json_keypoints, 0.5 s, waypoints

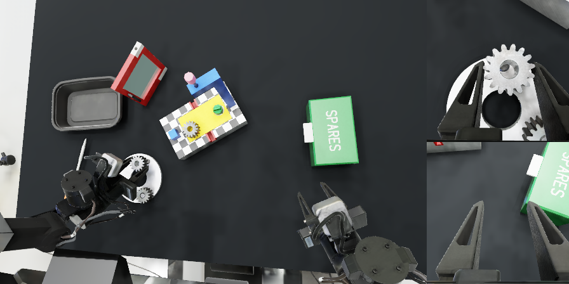R 266 -260 176, 74 35 -58, 43 -90 0, 39. L 316 160 58, 61 -33 -72, -48 -88 0, 42. Camera 299 -196 730, 11 22 -97, 2 -97 -22
{"right": {"points": [177.4, -302.0, 245.3, 253.0, -232.8, 176.2, 278.4, -286.2, 175.9]}, "left": {"points": [242.0, 199.4, 143.5, 300.9, 132.3, 57.5, 330.5, 187.0, 57.5]}}

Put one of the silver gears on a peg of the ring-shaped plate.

{"right": {"points": [177.2, -300.9, 245.6, 252.9, -231.4, 176.6, 278.7, -285.8, 176.5]}, "left": {"points": [248.6, 199.1, 136.8, 317.8, 150.2, 51.2, 327.4, 167.8, 51.3]}}
